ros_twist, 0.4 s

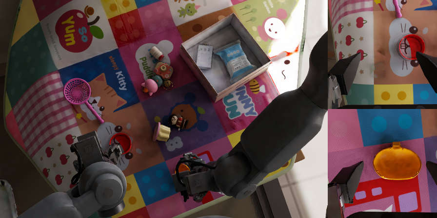R 273 -54 32, 25 28 -93, 96 -16 22, 84. L 408 144 140, 46 1 -89, 0 -100 -1, 76. Camera 131 66 1280, 27 -11 -96, -38 -93 0

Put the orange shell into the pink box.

right_twist: {linear: {x: 0.002, y: -0.001, z: -0.002}, angular: {x: 0.00, y: -0.01, z: 0.00}}
right_gripper: {position: 0.047}
left_twist: {linear: {x: 0.000, y: 0.000, z: 0.000}, angular: {x: 0.00, y: 0.00, z: 0.00}}
left_gripper: {position: 0.077}
